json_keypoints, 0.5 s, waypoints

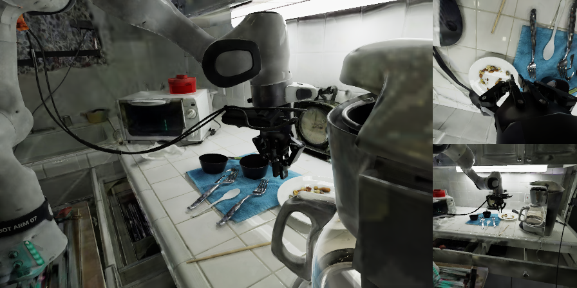R 555 -310 83, 8 -8 -99, -15 98 -9, 18. Camera 162 -696 374, 47 81 -36, 85 -52 -7
{"arm": {"points": [545.4, -301.1, 202.1, 557.6, -329.0, 84.5, 551.9, -291.5, 81.2]}}

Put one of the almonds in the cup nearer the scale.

{"arm": {"points": [595.7, -407.5, 189.8, 598.2, -445.0, 74.2, 595.7, -407.0, 68.2]}}
